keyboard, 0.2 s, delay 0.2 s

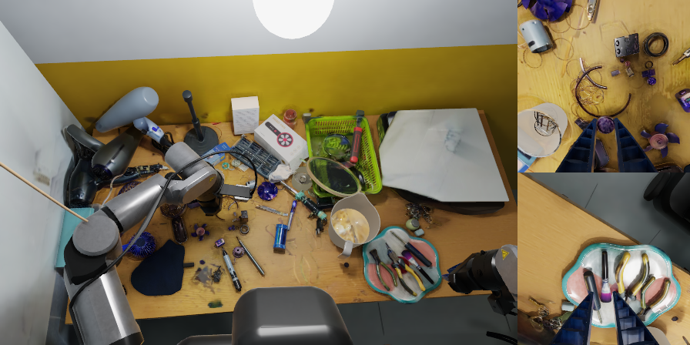R 520 996 177, -8 99 11, -81 0 -58, 20. L -109 1042 391, 17 98 6, -4 7 -100, 18. Camera 1111, 1 90 43, 100 -1 0

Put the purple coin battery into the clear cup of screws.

R> x1 L> f1 w1 x7
